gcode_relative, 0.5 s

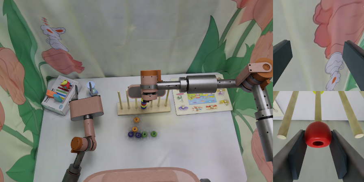R 509 -37 231, 58 2 -82, -2 100 1, 27. L 557 253 175, 98 18 0, -18 98 0, 59. Camera -8 -2 1171, 47 0 -88, -4 -100 -2

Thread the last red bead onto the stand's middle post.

T1 G91 G1 X0.8 Y0.4 Z-77.7 A0.0 B0.0 C0.0 S0.0
T2 G91 G1 X0.0 Y0.0 Z0.0 A0.0 B0.0 C0.0 S59.8
